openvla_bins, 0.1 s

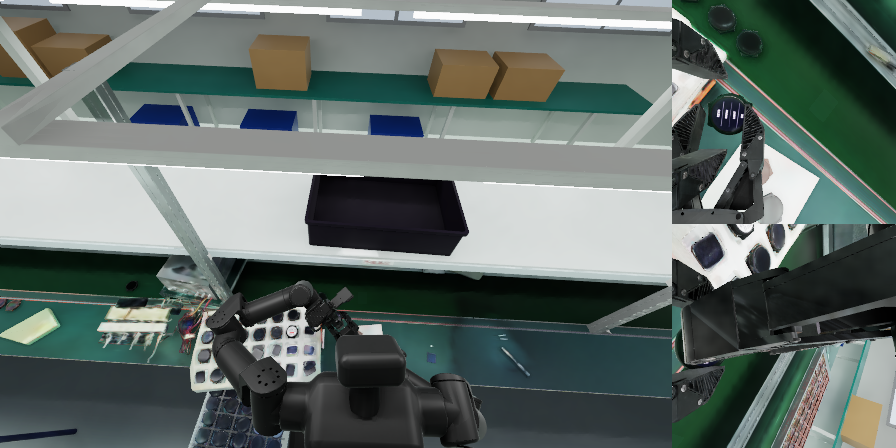R 0 408 1198, -49 -35 80, 79 -57 23, 56. L -5 389 1156, 22 35 91, 61 68 -41, 73. Camera 1310, 2 -63 -78

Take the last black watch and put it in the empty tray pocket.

128 128 128 128 128 128 100 130 132 138 128 128 128 174
